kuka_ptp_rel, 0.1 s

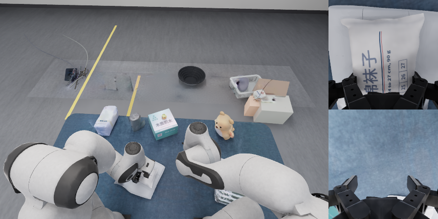R joints 31 -28 -13 -167 -9 140 90, 304 -136 161, 0 0 -100, -95 30 0, 85. L joints -46 -7 27 -175 17 169 28, 265 133 43, 1 0 -100, -95 31 -1, 72. Camera -81 -17 1072, 63 3 -78, 5 -100 0

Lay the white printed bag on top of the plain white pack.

L: PTP_REL {A1 -0.38, A2 -0.29, A3 0.38, A4 0.14, A5 -0.40, A6 -0.66, A7 0.40}
L: GRIP(85.0)
